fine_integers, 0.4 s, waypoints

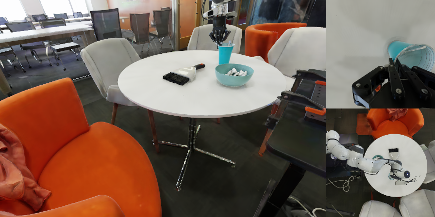R 644 -363 104, -15 2 -99, -99 4 15, 9. Camera 186 618 359, 59 -58 -56, -73 -68 -6
64372,-36308,10388,21084,-21908,-1764,901

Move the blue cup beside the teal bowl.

64454,-33026,15797,21057,-21866,-1692,0
